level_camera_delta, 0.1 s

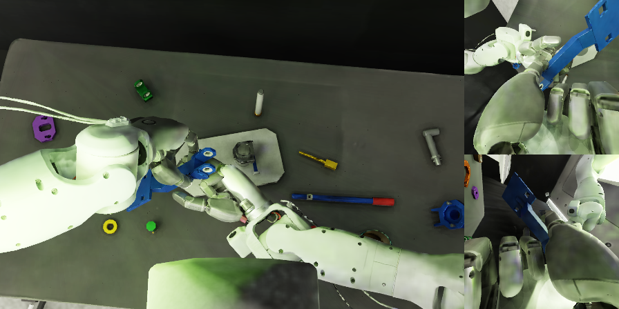R -94 844 196, -100 -1 1, -1 -27 -96, 40, tips -53 -66 200, -51 -114 199, -29 -73 101, -9 -77 96, 10 -85 87. L -74 802 210, 25 93 -27, 0 28 96, 24, tips -44 80 194, -44 114 195, -23 80 98, -2 81 92, 15 86 84. Camera 1053, 0 96 28, 100 0 0

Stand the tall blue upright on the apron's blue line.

R486500500500500500502t500500500i500501500 L500500500500500500476
